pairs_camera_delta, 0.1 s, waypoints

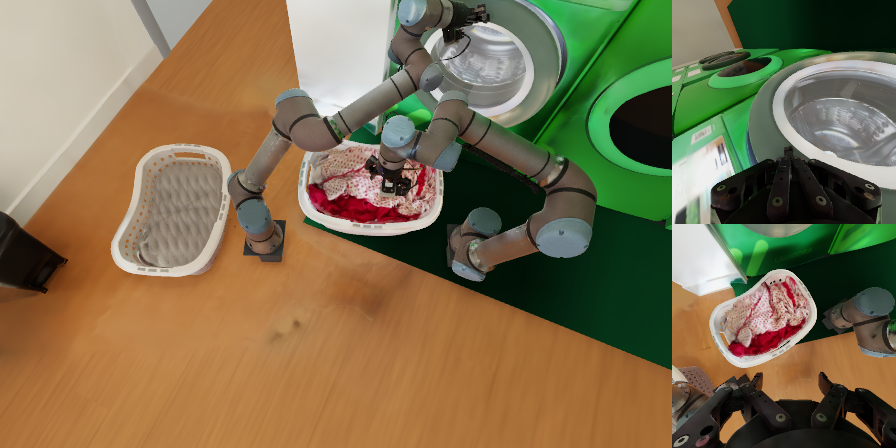R 154 -119 1233, 0 35 94, 79 57 -22, 88. L 474 -653 1245, 87 -17 45, -47 -7 88, 0. Camera 1699, -3 -41 -91

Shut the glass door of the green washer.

R: position x=+0 y=+1 z=+0 rotation rx=-0.2 ry=+0.0 rz=+0.2 | L: position x=+8 y=-10 z=+5 rotation rx=+0.0 ry=-1.3 rz=-2.8 grip=+1
